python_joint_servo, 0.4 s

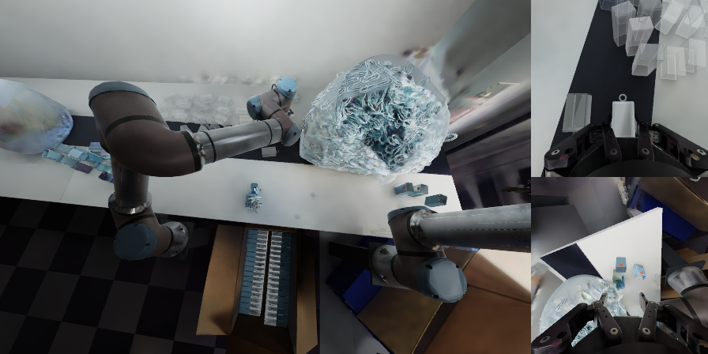R joints 9 -91 110 -73 -72 -157, 259 -733 870, 22 61 -76, -94 34 -1, 67. L joints 41 -48 77 -108 -83 31, 570 72 685, -3 21 -98, 99 17 0, 44. Camera 82 12 1432, 31 8 -95, 10 -99 -5
right.servo_j([0.157, -1.587, 1.912, -1.267, -1.260, -2.734])
right.gripper.move(0.067)
left.servo_j([0.718, -0.844, 1.338, -1.881, -1.454, 0.547])
left.gripper.move(0.044)

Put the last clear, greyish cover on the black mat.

left.servo_j([0.717, -0.855, 1.336, -1.870, -1.454, 0.547])
left.gripper.move(0.066)
